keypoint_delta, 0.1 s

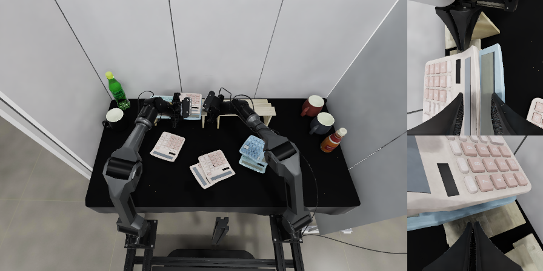R 6 853 634, -61 67 43, 40 -22 89, 0. L -86 804 584, 45 78 43, -7 51 -86, 27. Camera 985, -1 87 50, 100 1 0

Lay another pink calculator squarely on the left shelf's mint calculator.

R500511499504506495503506496 L499496501499500502498500502
